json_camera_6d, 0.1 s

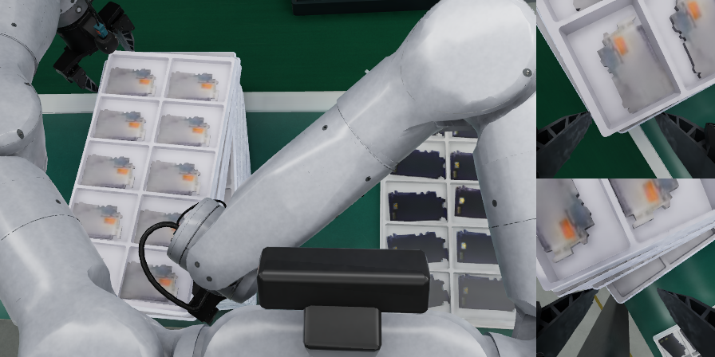R -56 145 866, -3 27 96, 56 -80 24, 83. L -263 -182 1020, 25 44 86, -56 79 -24, 82. Camera 1002, -11 -36 -93
{"right": {"position": [-0.056, 0.145, 0.866], "rotation": [-0.831, -0.541, 0.130, 0.556, -0.797, 0.238], "gripper": 0.083}, "left": {"position": [-0.263, -0.182, 1.020], "rotation": [0.789, 0.420, -0.447, -0.558, 0.794, -0.240], "gripper": 0.082}}

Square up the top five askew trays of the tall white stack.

{"right": {"position": [-0.059, 0.144, 0.867], "rotation": [-0.804, -0.579, 0.134, 0.593, -0.772, 0.230], "gripper": 0.082}, "left": {"position": [-0.260, -0.182, 1.018], "rotation": [0.764, 0.454, -0.458, -0.594, 0.772, -0.225], "gripper": 0.082}}
